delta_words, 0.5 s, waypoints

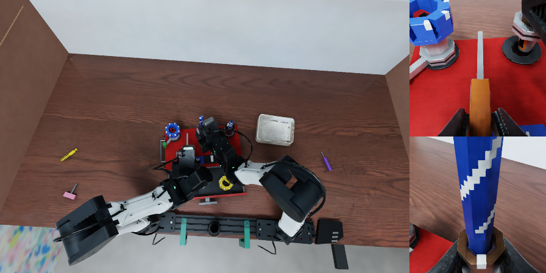R 4 810 372, -46 30 84, 87 -2 48, 28. L -56 832 264, -2 52 85, 100 0 3, 14. Camera 931, 1 92 38, 100 -1 0

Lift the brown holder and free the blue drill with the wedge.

R left 3 up 2 away 1 tipleft 1 close 28 L right 0 tipaway 0 close 14
